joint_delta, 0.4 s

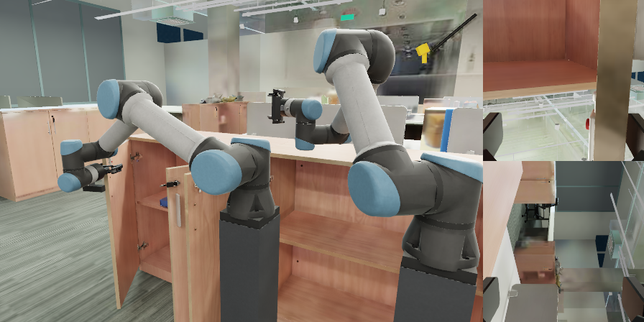R joints -141 -47 91 -224 -69 -90, 478 430 603, 49 87 0, 0 0 100, 85. L joints -90 -25 58 -34 -201 0, 98 1050 330, 94 35 0, -35 94 0, 85. Camera -803 -215 678, 83 51 -22, 53 -85 0

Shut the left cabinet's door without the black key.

R500500500500500500501 L486466574460481500501
